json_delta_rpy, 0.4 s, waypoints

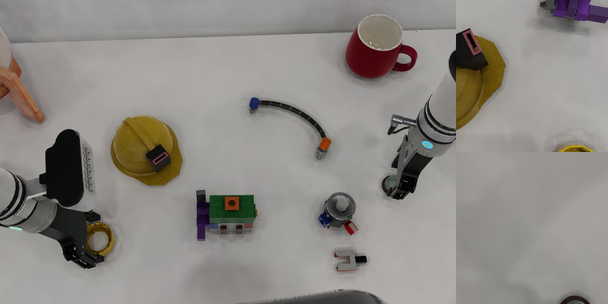R 368 -285 37, 1 0 -100, -92 39 -1, 44. L 332 200 27, 0 -27 -96, -100 -7 2, 61. Camera 98 21 775, 43 -5 -90, -12 -99 0

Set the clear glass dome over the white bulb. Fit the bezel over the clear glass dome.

{"right": {"position": {"x": -2.1, "y": -3.0, "z": -9.9}, "rotation": {"roll": -0.1, "pitch": 0.2, "yaw": -0.2}}, "left": {"position": {"x": 0.4, "y": -3.3, "z": -10.5}, "rotation": {"roll": -0.1, "pitch": -0.1, "yaw": -0.1}, "grip": 1.00}}
